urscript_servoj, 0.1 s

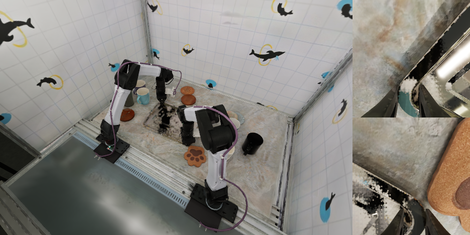R joints 50 107 66 -49 0 101, 209 -65 18, 0 -2 -100, -79 -61 1, 21. L joints -8 131 101 -61 1 47, 425 251 17, -2 -1 -100, -80 -60 2, 20. Camera -249 -264 783, 58 34 -74, 51 -86 0
servoj([0.8684, 1.8731, 1.1440, -0.8587, -0.0022, 1.7698]) # right
rq_move(198) # right
servoj([-0.1451, 2.2780, 1.7559, -1.0717, 0.0122, 0.8123]) # left
rq_move(201) # left

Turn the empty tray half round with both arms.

servoj([0.8637, 1.8635, 1.1448, -0.8634, -0.0111, 1.7610]) # right
rq_move(255) # right
servoj([-0.1484, 2.2710, 1.7458, -1.0577, 0.0017, 0.7911]) # left
rq_move(255) # left
